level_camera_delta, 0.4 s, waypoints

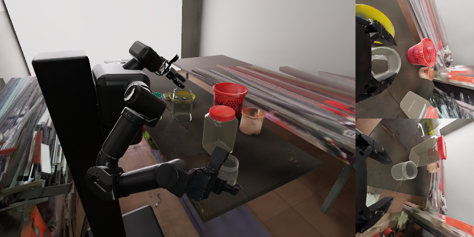R 208 623 583, 54 58 61, 74 1 -67, 103. L 60 499 1368, 76 65 1, -8 11 -99, 91. Camera 762, 1 50 87, 100 -1 0

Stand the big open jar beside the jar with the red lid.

L486509556509487508499
